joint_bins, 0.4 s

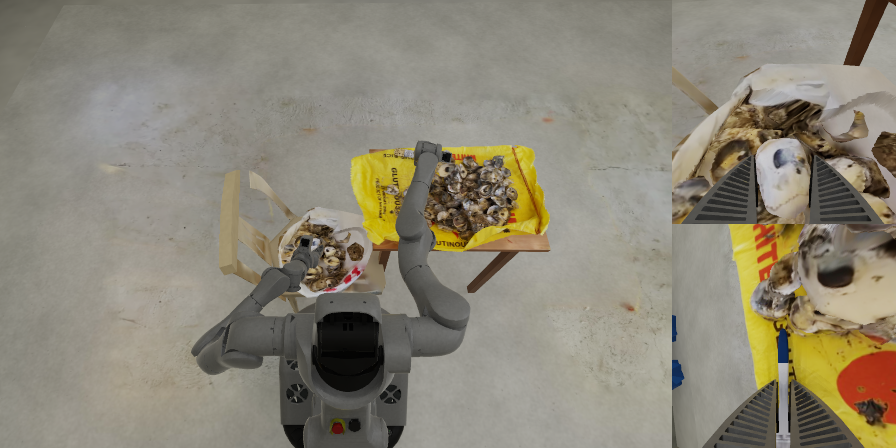R joints 14 16 58 -42 33 -8 -49, 824 -334 35, 58 -16 -80, -78 16 -60, 12. L joints 60 38 27 -122 -56 44 39, 477 127 -124, 66 -14 -74, -22 -98 0, 58. Camera -153 11 1285, 46 1 -89, 1 -100 -1

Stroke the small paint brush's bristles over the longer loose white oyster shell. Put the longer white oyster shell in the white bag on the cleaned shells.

128 129 128 126 128 127 128 12 128 128 129 130 130 126 126 99
